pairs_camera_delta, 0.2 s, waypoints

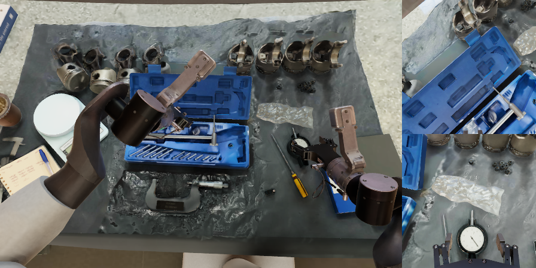R 295 24 723, -10 -39 92, 99 -16 5, 71. L -56 -55 694, 21 -12 97, 74 67 -8, 15. Camera 767, 0 -36 -93

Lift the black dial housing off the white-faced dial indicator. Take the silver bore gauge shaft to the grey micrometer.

R: position x=-12 y=+6 z=+4 rotation rx=-0.8 ry=-0.3 rz=+0.1 | L: position x=-6 y=-1 z=-1 rotation rx=-1.9 ry=-2.0 rz=+4.4 grip=-1
